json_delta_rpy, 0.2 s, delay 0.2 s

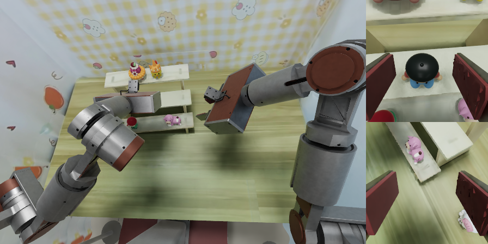R 444 -143 195, 21 54 -81, 93 -37 0, 52. L 502 65 159, 64 4 -76, 7 -100 0, 52. Camera 217 -140 627, 39 12 -91, 10 -99 -10

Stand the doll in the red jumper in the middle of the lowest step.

{"left": {"position": {"x": 0.2, "y": 0.3, "z": 0.2}, "rotation": {"roll": 0.1, "pitch": 0.0, "yaw": 0.2}, "grip": 0.15}}
